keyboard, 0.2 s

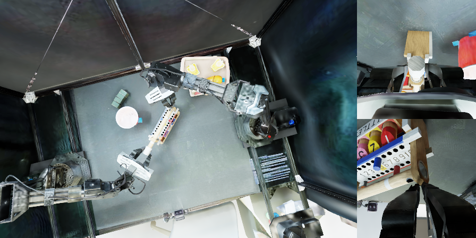R -28 829 134, 22 90 -38, 87 0 50, 0. L -132 858 -59, 36 77 52, -87 7 49, 26. Camera 1002, 0 100 9, 100 0 0

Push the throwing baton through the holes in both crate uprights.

L> d2 w4 x26
